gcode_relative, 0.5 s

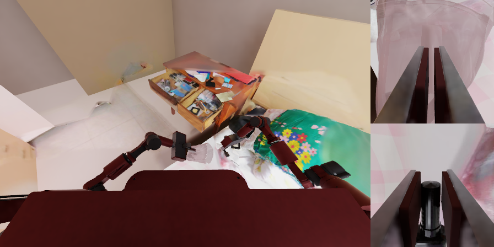R 510 -261 157, -5 40 -92, 43 -82 -38, 14. L 461 -47 219, 5 -79 -62, -100 0 -8, 3. Base. Camera 95 3 938, 63 0 -78, -1 -100 0

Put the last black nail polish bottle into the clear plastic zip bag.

T1 G91 G1 X-21.2 Y50.5 Z49.9 A12.2 B6.2 C-14.4 S0.0
T2 G91 G1 X0.0 Y0.0 Z0.0 A0.0 B0.0 C0.0 S0.0
